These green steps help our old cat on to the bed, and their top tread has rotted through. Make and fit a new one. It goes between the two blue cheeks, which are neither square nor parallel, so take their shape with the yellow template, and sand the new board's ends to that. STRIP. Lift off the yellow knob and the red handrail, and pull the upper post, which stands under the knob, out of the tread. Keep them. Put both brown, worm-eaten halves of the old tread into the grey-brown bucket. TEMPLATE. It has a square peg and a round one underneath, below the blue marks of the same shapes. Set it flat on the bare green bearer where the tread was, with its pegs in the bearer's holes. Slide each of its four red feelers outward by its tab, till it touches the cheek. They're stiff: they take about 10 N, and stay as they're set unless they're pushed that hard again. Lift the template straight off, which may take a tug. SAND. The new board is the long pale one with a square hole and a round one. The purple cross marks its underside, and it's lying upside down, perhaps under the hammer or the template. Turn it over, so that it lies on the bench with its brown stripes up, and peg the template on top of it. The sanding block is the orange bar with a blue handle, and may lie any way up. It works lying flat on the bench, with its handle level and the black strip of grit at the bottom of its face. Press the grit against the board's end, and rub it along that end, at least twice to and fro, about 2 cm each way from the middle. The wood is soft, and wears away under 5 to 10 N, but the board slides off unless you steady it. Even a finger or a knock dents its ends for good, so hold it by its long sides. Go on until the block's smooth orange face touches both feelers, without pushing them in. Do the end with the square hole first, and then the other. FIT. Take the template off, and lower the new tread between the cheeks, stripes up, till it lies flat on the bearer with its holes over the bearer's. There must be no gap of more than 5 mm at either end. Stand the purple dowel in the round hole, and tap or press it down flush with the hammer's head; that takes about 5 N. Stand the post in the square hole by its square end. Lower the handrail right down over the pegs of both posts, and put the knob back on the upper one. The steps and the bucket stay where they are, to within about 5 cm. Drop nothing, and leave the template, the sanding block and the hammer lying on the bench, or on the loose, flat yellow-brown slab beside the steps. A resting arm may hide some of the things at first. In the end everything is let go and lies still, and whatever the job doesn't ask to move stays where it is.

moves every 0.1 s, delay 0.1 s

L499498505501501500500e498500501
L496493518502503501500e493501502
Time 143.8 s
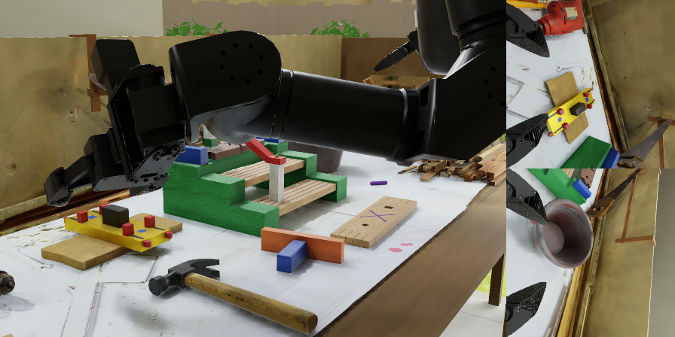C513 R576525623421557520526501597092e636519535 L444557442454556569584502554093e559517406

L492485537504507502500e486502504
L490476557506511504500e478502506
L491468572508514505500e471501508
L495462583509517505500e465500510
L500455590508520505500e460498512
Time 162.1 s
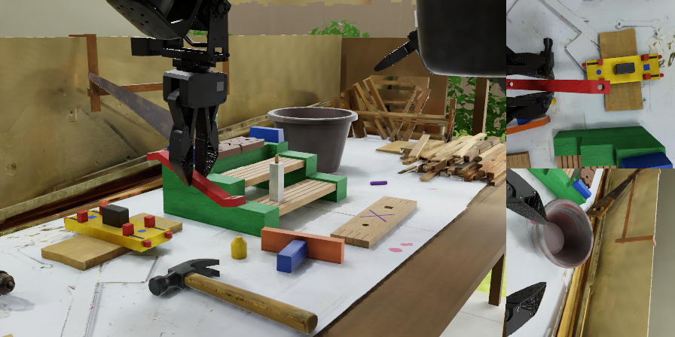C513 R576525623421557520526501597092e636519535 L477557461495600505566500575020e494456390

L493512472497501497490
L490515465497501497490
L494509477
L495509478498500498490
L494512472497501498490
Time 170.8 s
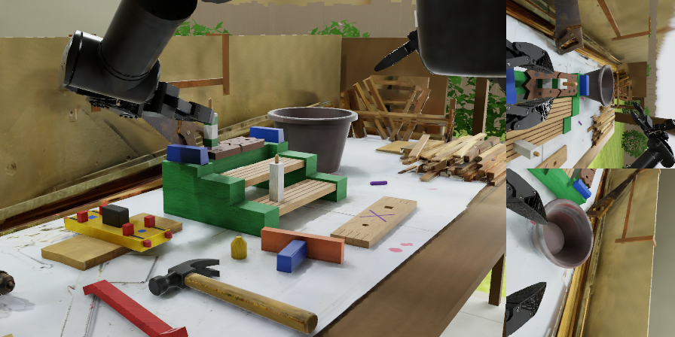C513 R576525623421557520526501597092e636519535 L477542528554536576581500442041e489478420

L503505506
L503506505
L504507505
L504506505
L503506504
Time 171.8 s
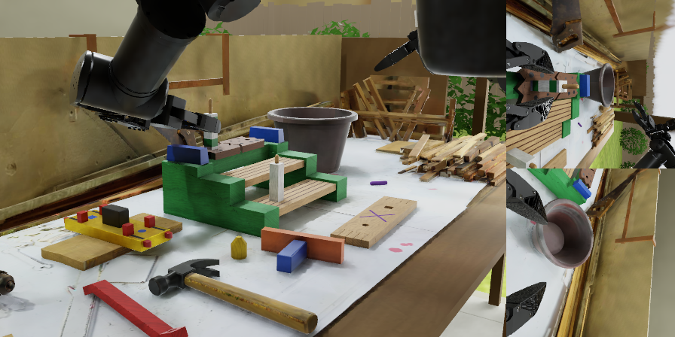C513 R576525623421557520526501597092e636519535 L480547533555535576581500441041e491482427

hold
hold
L501501500500500500467
L501501500500500500467
L501500500500500500475
L500500500500500500489
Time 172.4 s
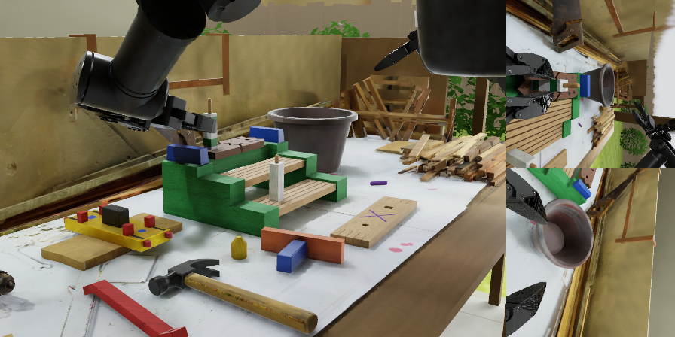C513 R576525623421557520526501597092e636519535 L480547533555535576581500441020e491482427

L500500500500500499488
L500500500500500500488
L500491500
L500482500
L500474501
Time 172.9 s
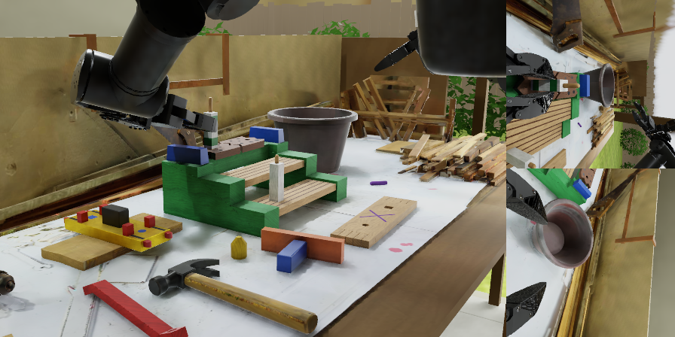C513 R576525623421557520526501597092e636519535 L480545533555535576581500441020e490481426

L500474501
L498467494495503504490
L497461487489506508490
L493464479489506511490
L494477471490506511490
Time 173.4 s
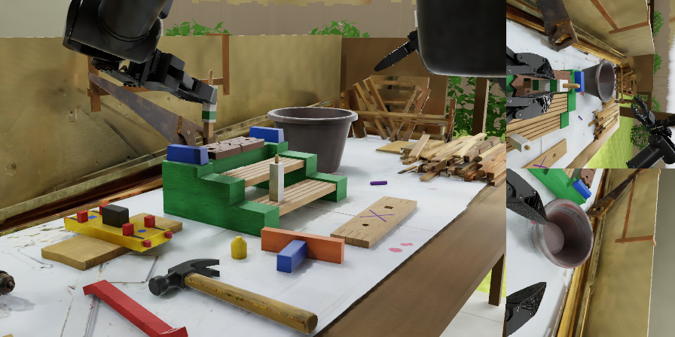C513 R576525623421557520526501597092e636519535 L479531530556546569578499437020e486469417

L496489473491505507490
L495495473492504507490
L494501468491505509490
L494502471492504508490
L495504473492504508490
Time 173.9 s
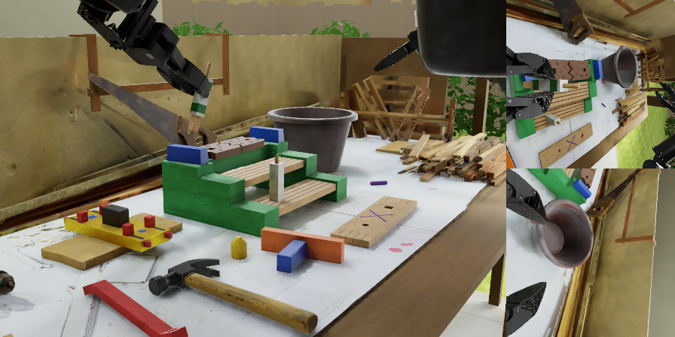C513 R576525623421557520526501597092e636519535 L477528514553566554572500430020e485458409

L495508468491505509490
L495507472492504508490
L495509473493504508490
L496512470492505509490
L496511473492504508490
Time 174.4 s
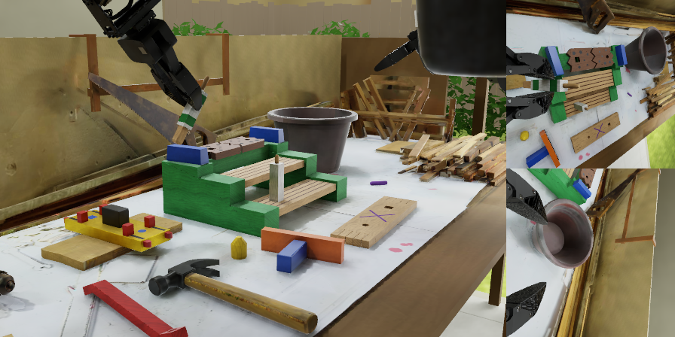C513 R576525623421557520526501597092e636519535 L474533499545580539565501424020e487454403

L496512474493504508490
L495515471492505510490
L497513474493504508490
L498513476493504508490
L495518472492505511490
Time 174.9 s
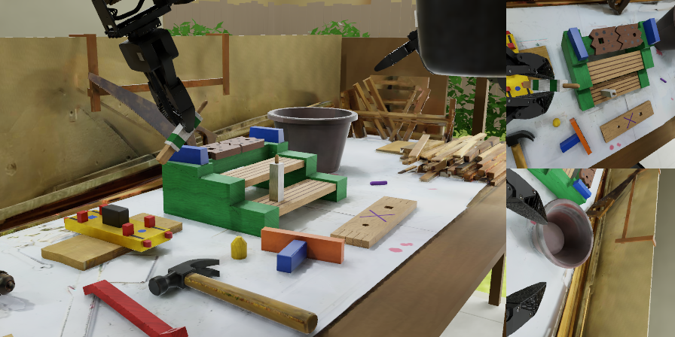C513 R576525623421557520526501597092e636519535 L472540486533591524559500419020e489453397

L498516476493504509490
L499516477494504508490
L496519474493505510490
L497518477494503509490
L499520478494504509490
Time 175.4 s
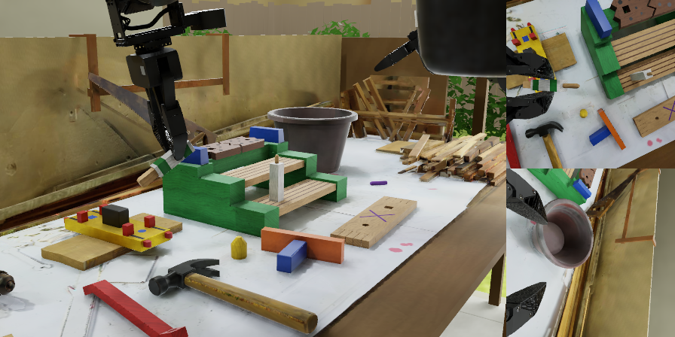C513 R576525623421557520526501597092e636519535 L469550473516598510551501414020e491453393

L498524475493505511490
L501521478494504508490
L502523479495504508490
L497526477494504511490
L502524479494504508490
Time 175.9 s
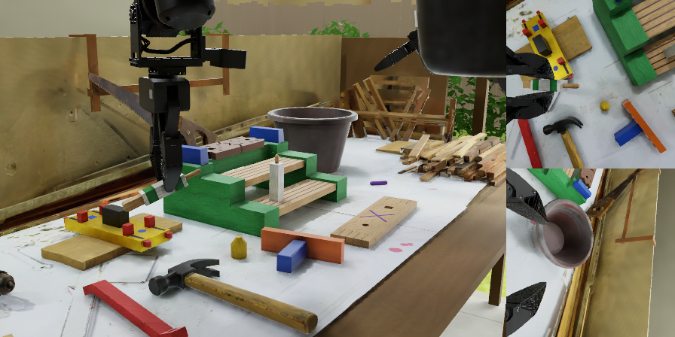C513 R576525623421557520526501597092e636519535 L466560462497600500544501410020e493455390

L502526482495504509490
L499529483494504511490
L504528484494504508490
L504525490496504507490e500515506
L502522493497503507490e500516506
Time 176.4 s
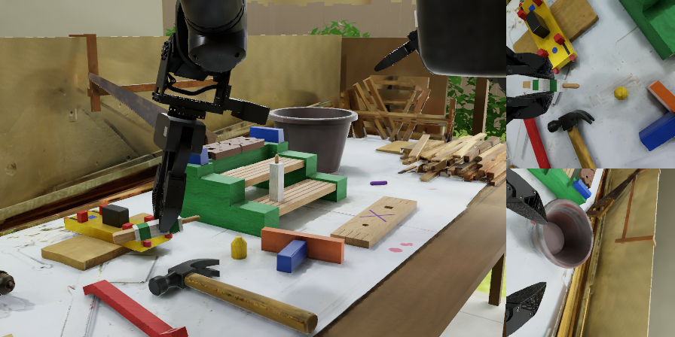C513 R576525623421557520526501597092e636519535 L465573454478597492537501407020e493459392

L503520494497502506490
L500515496497502505490
L501513495497502503490
L500510496498501503490
L500507497
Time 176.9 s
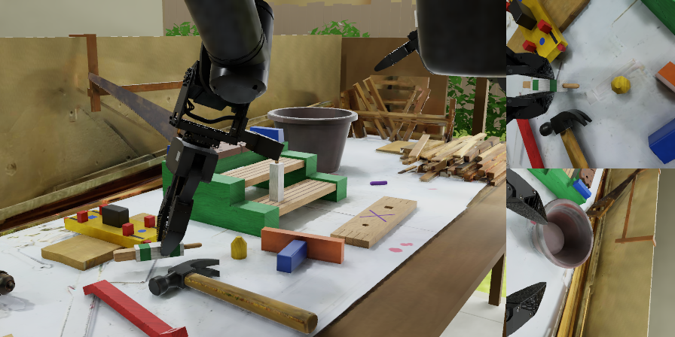C513 R576525623421557520526501597092e636519535 L465581452468594489533500405020e493465395

L500507498
L498507498
L499507498
L499507498
L499505498
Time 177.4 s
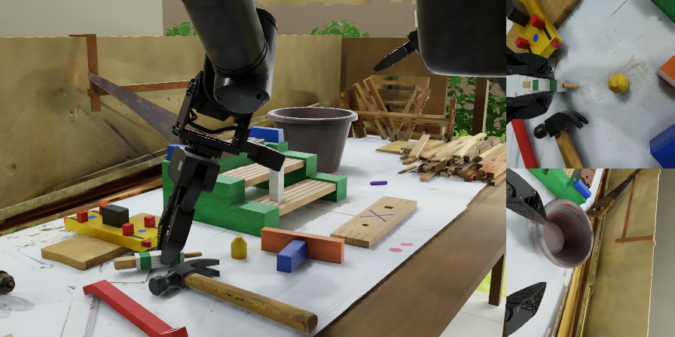C513 R576525623421557520526501597092e636519535 L465584452467594489532500405020e492467397

L499503498
L499501498
L499500498
L499500498
hold
L499500499500500500522
L499500499500500500522
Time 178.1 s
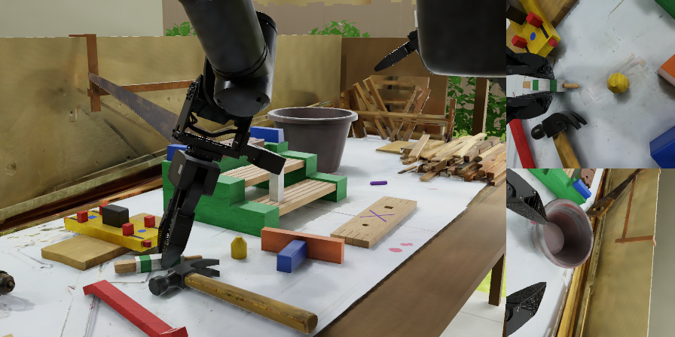C513 R576525623421557520526501597092e636519535 L465585452467594489532500405021e492467397

L500500499500500500519
L500500500500500500508
hold
hold
hold
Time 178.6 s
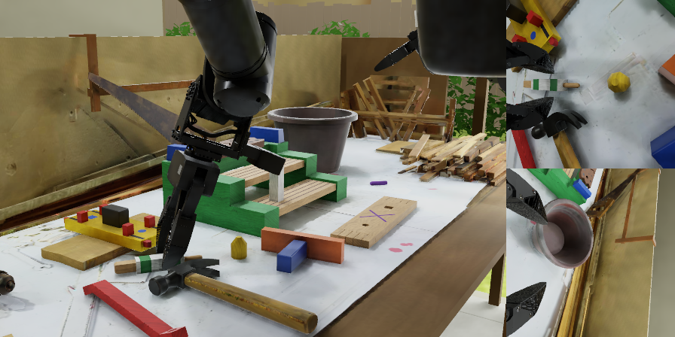C513 R576525623421557520526501597092e636519535 L465585452467594489532500405040e492467397

hold
L502488501
L505476502
L503467507501508498500
L501464510502515495500
L491463513502517494500
L484465518502518494500
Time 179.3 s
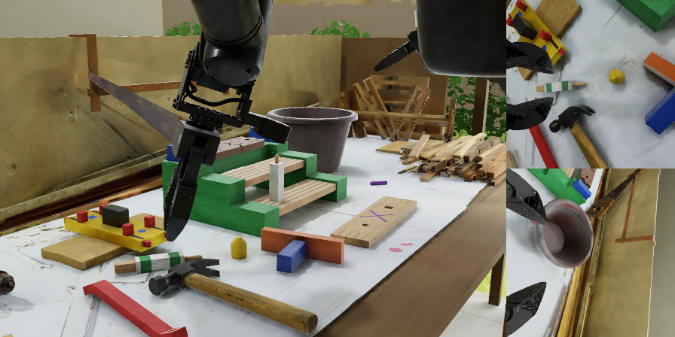C513 R576525623421557520526501597092e636519535 L468573454472596494518498402041e494460391

L475468523502517494500
L472473524502517494500
L468478526501517495500
L468482525500517495500
L478488517500510498500
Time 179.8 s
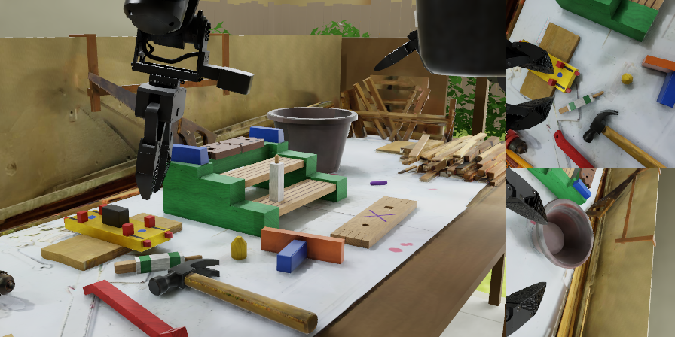C513 R576525623421557520526501597092e636519535 L459561465486599502484500401041e491453393

L477493517499510498500
L477498522498515494500
L478496518499510497500
L481502514499508498500
L484509513498511497500
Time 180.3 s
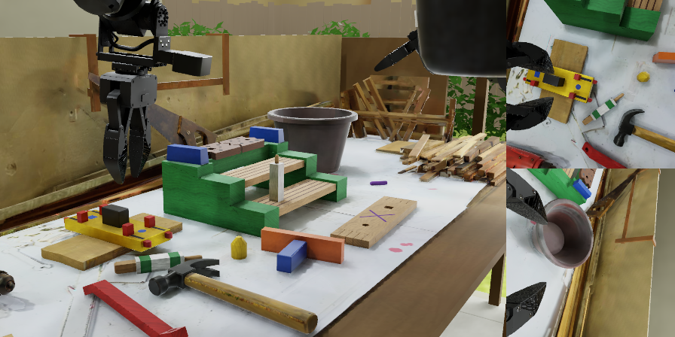C513 R576525623421557520526501597092e636519535 L449558474493600503464500407041e484452409

L483510513498510497500
L490507507498506498500
L494509503498505499500
L497512502499506498500
L498512501498505498500
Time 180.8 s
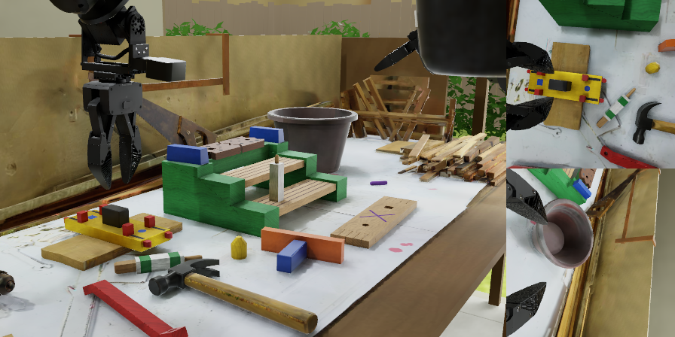C513 R576525623421557520526501597092e636519535 L443562479498600502451501413041e482453424

L497509500498504499500
L498508501499504499500
L499508500499503499500
L499508500499503499500
L499507500499503499500
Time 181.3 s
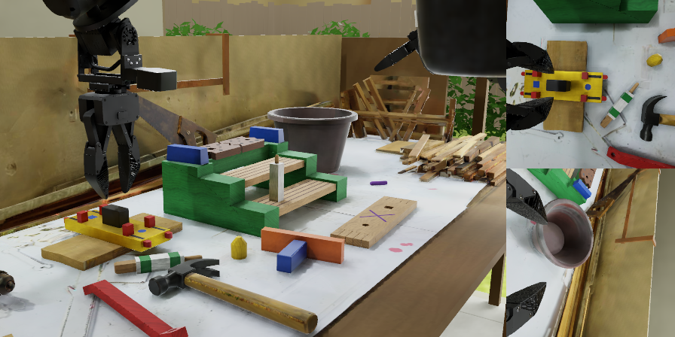C513 R576525623421557520526501597092e636519535 L442566479500600500445500417041e482456432

L499505500499502499500
L500503500
hold
hold
hold
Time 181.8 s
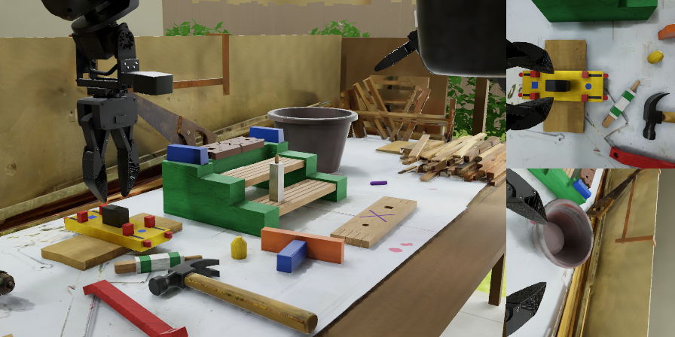C513 R576525623421557520526501597092e636519535 L442568480501600500443500418041e482457436

R493498499500498500500e500500503
R476493495500493501500e499498512
R453487488501485502500e498496523
R437484479501479501500e497492533
R431486469501476498500e496488541
R433491460500473495500e496484544
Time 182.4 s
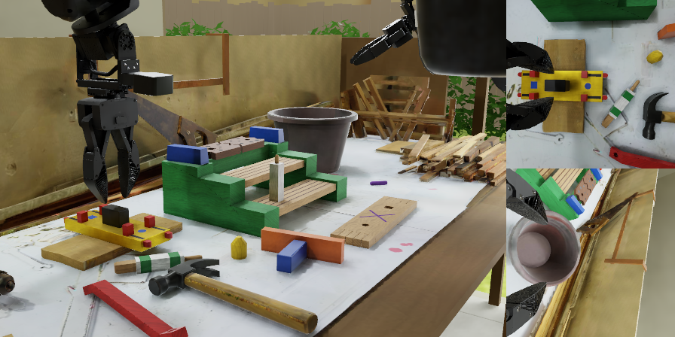C513 R557520617417556502503501600092e635516545 L442568479501600499443500418041e482457436

R443500453499473492500e496481545
R458511452499475489500e498478543
R474520456499478486500e499477539
R489525464499481485500e500476534
R500526473499486485500e501479528
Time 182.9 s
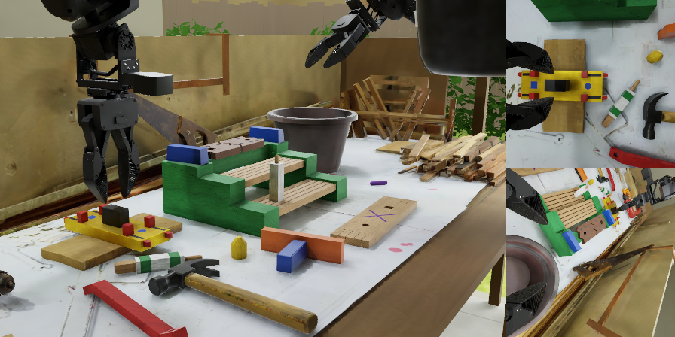C513 R534524595435569467461507592092e635507566 L442568479501600499443500418041e482457436

R506523482499491488500e501483520
R505514490500494493500e501489512
R503506497500498497500e500495505
hold
hold
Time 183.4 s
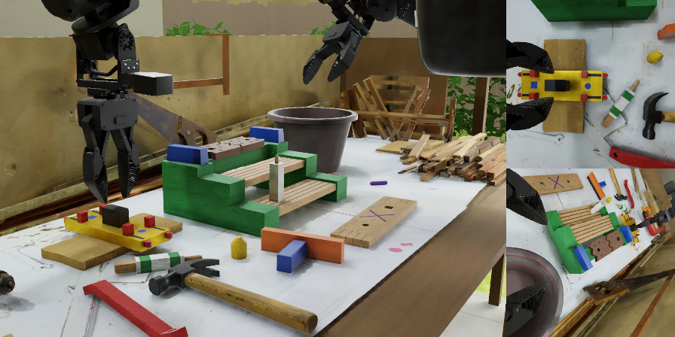C513 R536532588450577459452514587092e635500573 L442568479501600499443500418041e482457436

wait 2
R497501498e497499502
R490503493500498500500e492499503
R480505484499495500500e484499504
R470507475499493500500e476499504
R463509467500491500500e470498505
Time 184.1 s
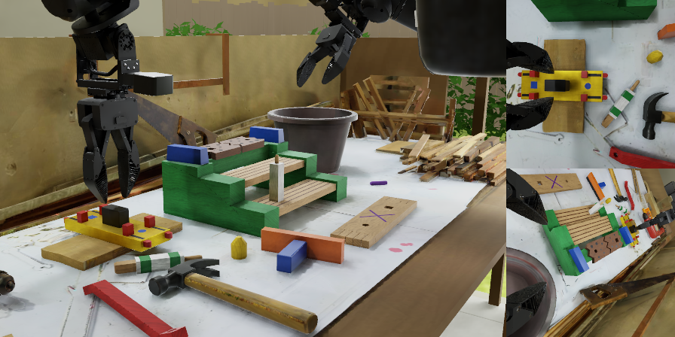C513 R531533584452577457449515585092e631500575 L442568479501600499443500418041e482457436

R460510462501490499500e465496505
R459511458502489498500e461493506
R459512456503488498500e459490506
R463514458505487497500e458486506
R467515463508487496500e458483505
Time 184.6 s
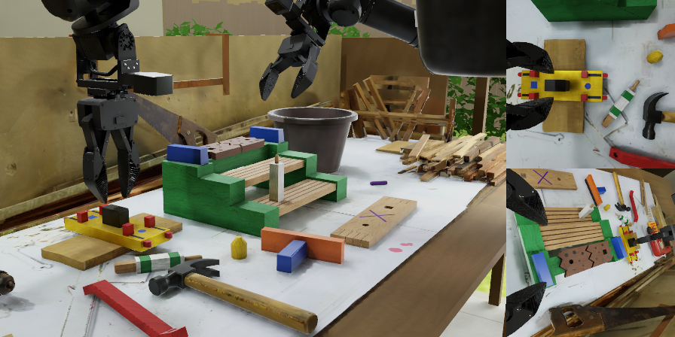C513 R511540564462579452435514575092e613496577 L442568479501600499443500418041e482457436

R472516469510488496500e460480504
R477517476512489496500e463479504
R482517486513491496500e467478503
R486515494513492497500e471478502
R490514501512494497500e476479502
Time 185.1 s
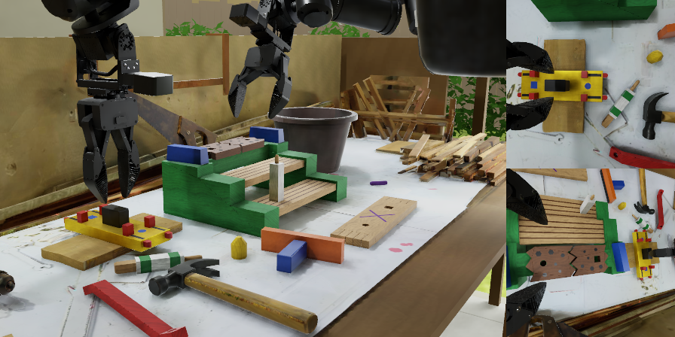C513 R498549552476590463423506563092e595487579 L442568479501600499443500418041e482457436

R493511505511495497500e480482501
R495507506509496498500e485486500
R496504504505498499500e491492500
R498501502e496497500
hold
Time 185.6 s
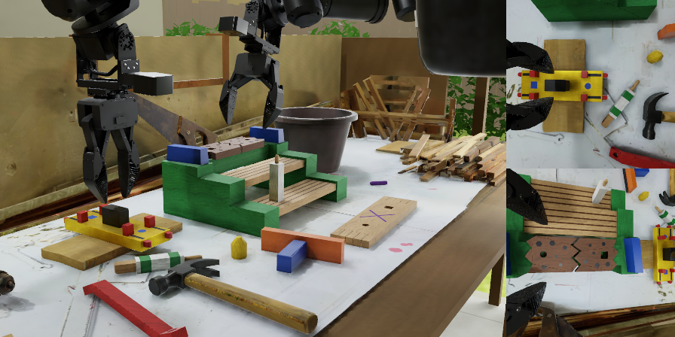C513 R496553555482595475419500559092e587480580 L442568479501600499443500418041e482457436

hold
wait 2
R498508498e498504497
R495522496e496510491
R497527494e496512489
R501517495e498507494
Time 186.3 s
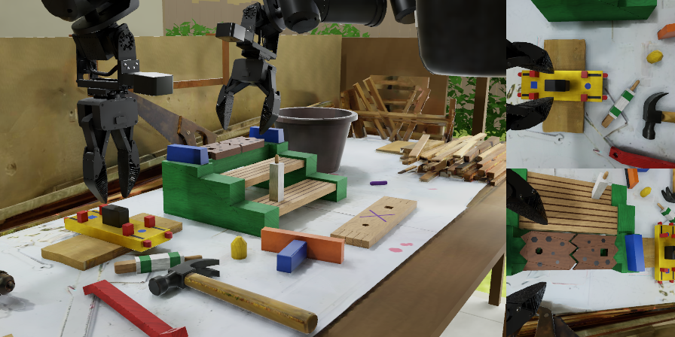C513 R494558554481595475419500559092e586481578 L442568479501600499443500418041e482457436

R501505499
hold
hold
hold
R500500500500500500462
R500500500500500500462
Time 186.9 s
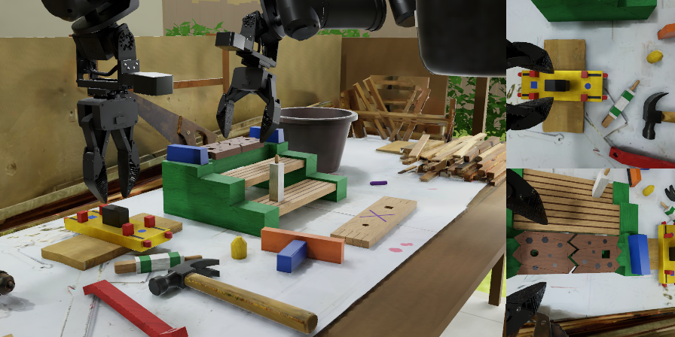C513 R494561553482595475419500559090e586483577 L442568479501600499443500418041e482457436

R500500500500500500468
R500501500500500500485
R500501500500500500486
R500500500500500500486
R500500500500500500486
R500495500
R500490500
R500487499
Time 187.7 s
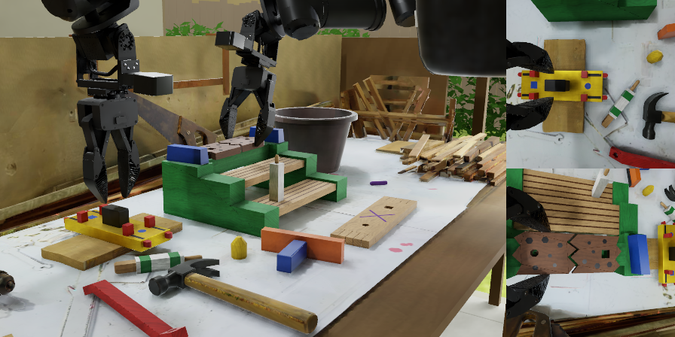C513 R494560553482595475419500559070e586482577 L442568479501600499443500418041e482457436

R500487501
R500486501
R499485501
R499486501
R499486501
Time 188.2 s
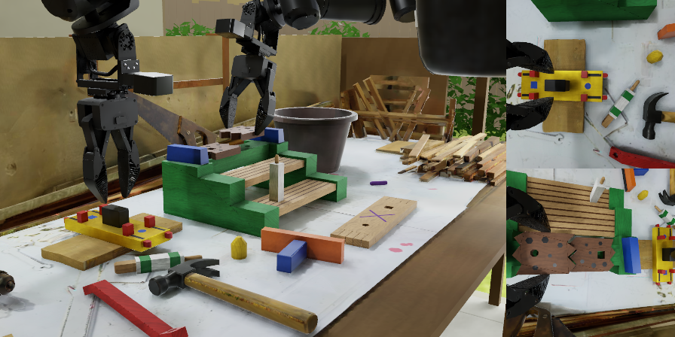C513 R494554553482595475419500559070e586480578 L442568479501600499443500418041e482457436

R500486501
R499485500
R499491501
R499496501
hold
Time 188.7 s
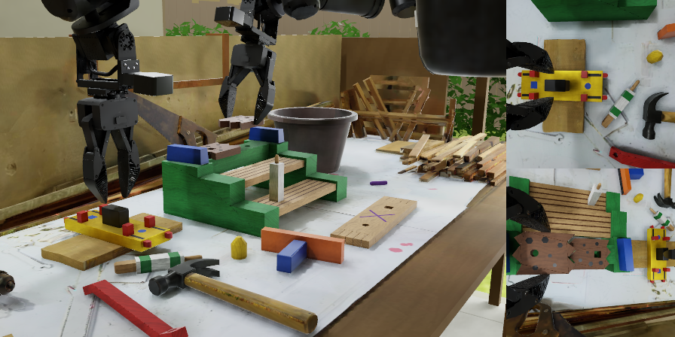C513 R494548553482595475419500559070e586478580 L442568479501600499443500418041e482457436

hold
R504497509500502500490e506500504
R514492532498506500490e520501511
R530485563497511499490e538503520
R547478590498516499490e554501525
R560471601500518499490e563496524
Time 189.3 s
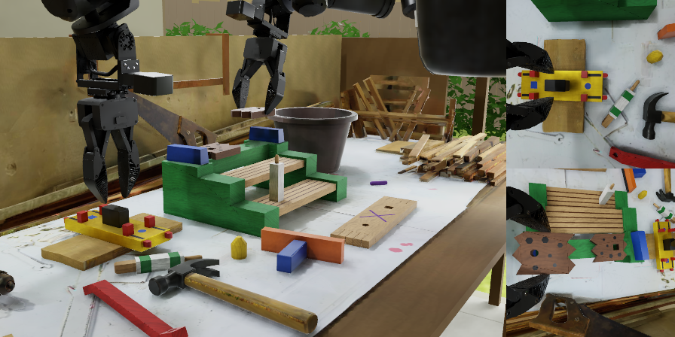C513 R503544570480595474426503567070e596478585 L442568479501600499443500418041e482457436

R570466601503518499490e565490521
R571463589505515498490e560486515
R562466568505512498490e548486509
R540477540504507499490e530490504
R516491515e513496501
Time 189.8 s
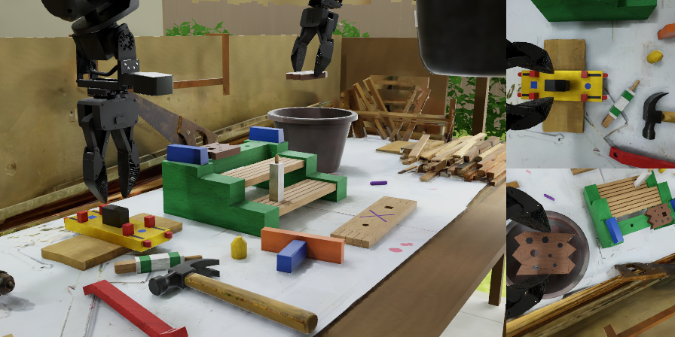C513 R536527614478596485446500584070e624473593 L442568479501600499443500418041e482457436

R503499501
hold
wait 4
R499507500e499502499
R497526502499499499490e497505498
R496550502499499498490e494509497
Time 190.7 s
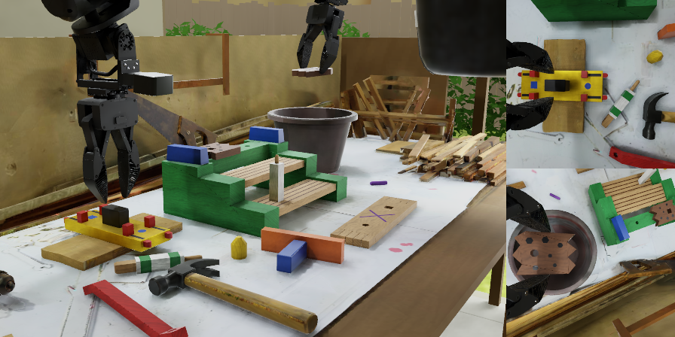C513 R537528616478597487446499584070e626473593 L442568479501600499443500418041e482457436

R498571501499499497490e492513495
R500582498498499497490e490515493
R503586496e490516492
R506581496499501500490e492516492
R509571497500502500490e494514492
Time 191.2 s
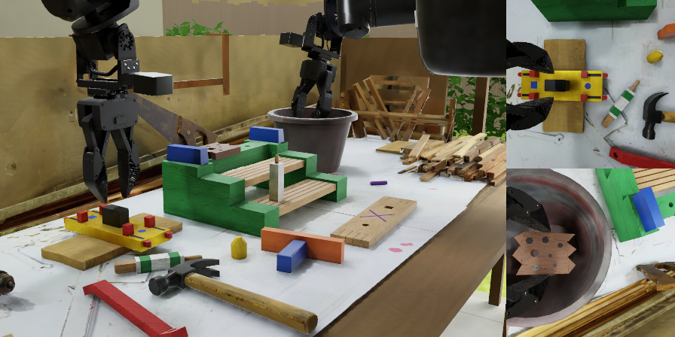C513 R535564616479597485445501583070e622479591 L442568479501600499443500418041e482457436

R511555499501502500490e495511494
R507533498e497507496
R504513499e499503498
R500502500
hold
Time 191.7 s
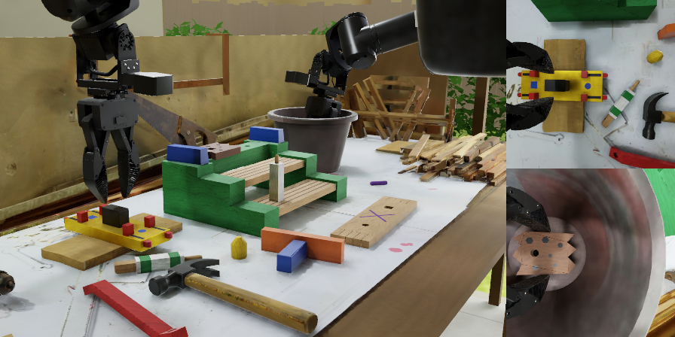C513 R538583615479597486446500584070e620483588 L442568479501600499443500418041e482457436

hold
hold
R499500500500501500514
R499500500500501500513
R499500500500500500510
hold
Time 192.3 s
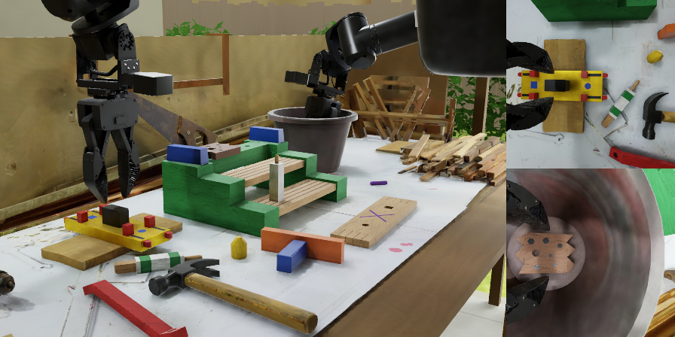C513 R538583615478597486447500585079e620483588 L442568479501600499443500418041e482457436

hold
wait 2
R500498500
R500496500
R500497500
R501498502
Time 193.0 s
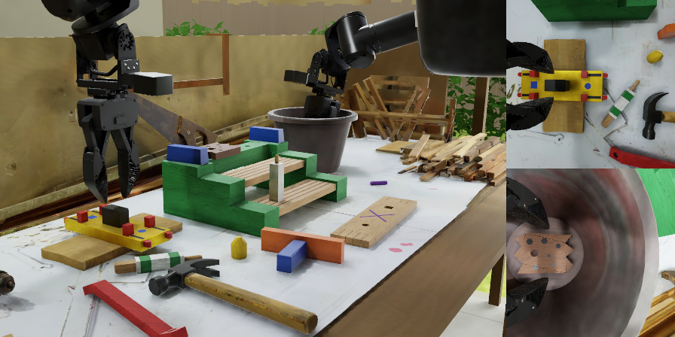C513 R538583615478597486446500584081e620483588 L442568479501600499443500418041e482457436

R502499501
hold
hold
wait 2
R494485499498500502500e501494503
R482445493492498505500e503479511
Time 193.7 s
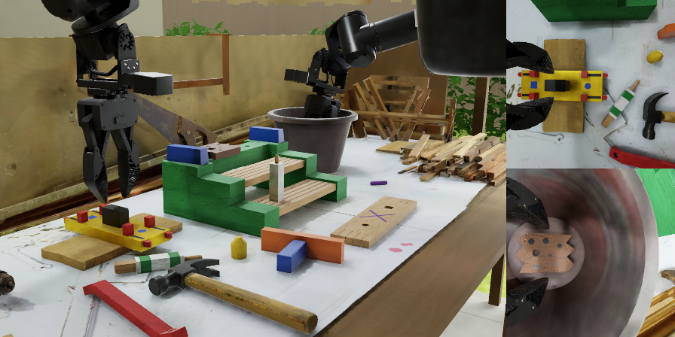C513 R538581615478596485446501584081e621481589 L442568479501600499443500418041e482457436

R472398486486495508500e506462518
R473371480485493509500e509453519
R484378477487491509500e511456515
R494417481492492506500e510470509
R499465493498497502500e504487503
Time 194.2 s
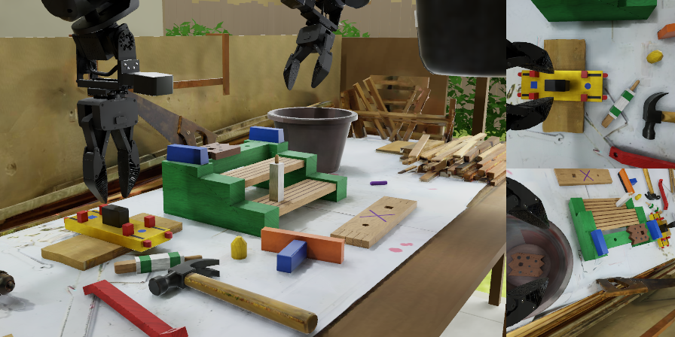C513 R529532604471587460437514576081e624465596 L442568479501600499443500418041e482457436

R500493498
hold
hold
hold
R495503496e497502500
R482510485499499500500e485506499
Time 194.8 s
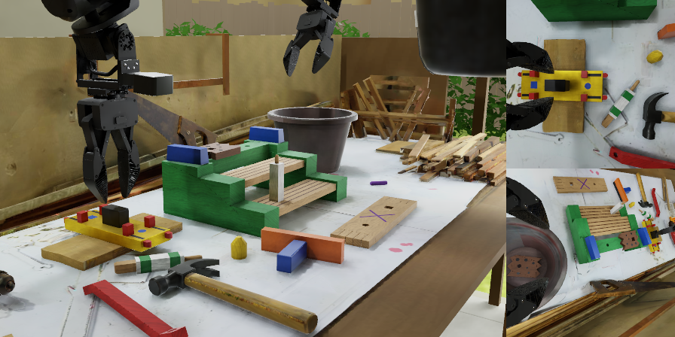C513 R529527603470586459436514575081e623463596 L442568479501600499443500418041e482457436

R465519468499497500500e470510496
R452526451500495499500e456512493
R445529438502494499500e445513487
R443529428503493498500e439511481
R445528422505492498500e435508475
